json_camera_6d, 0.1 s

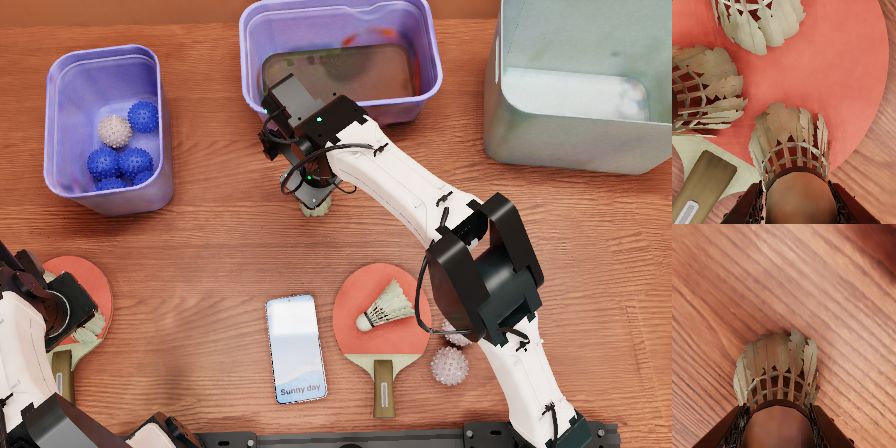R -35 -61 909, -12 20 97, 65 -72 23, 25. L -379 133 825, -13 19 97, 75 -62 23, 27. Camera 893, 0 -35 -94
{"right": {"position": [-0.035, -0.061, 0.909], "rotation": [-0.746, -0.664, 0.041, 0.654, -0.721, 0.229], "gripper": 0.025}, "left": {"position": [-0.379, 0.133, 0.825], "rotation": [-0.651, -0.756, 0.063, 0.748, -0.625, 0.225], "gripper": 0.027}}

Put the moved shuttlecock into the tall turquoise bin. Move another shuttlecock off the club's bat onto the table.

{"right": {"position": [-0.035, -0.062, 0.908], "rotation": [-0.745, -0.666, 0.036, 0.655, -0.720, 0.229], "gripper": 0.020}, "left": {"position": [-0.379, 0.133, 0.824], "rotation": [-0.651, -0.757, 0.062, 0.748, -0.624, 0.226], "gripper": 0.022}}
